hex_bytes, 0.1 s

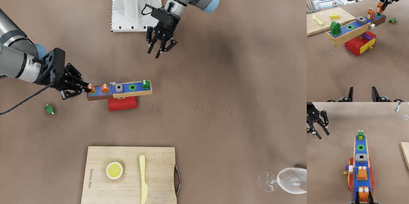R -212 664 338, 66 75 7, 11 0 -99, 18. L 29 715 533, -39 73 -56, -82 0 57, 38. Camera 803, 4 92 39, 100 -4 0

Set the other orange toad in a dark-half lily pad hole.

7F8800808800800800FFA800800800800800800930
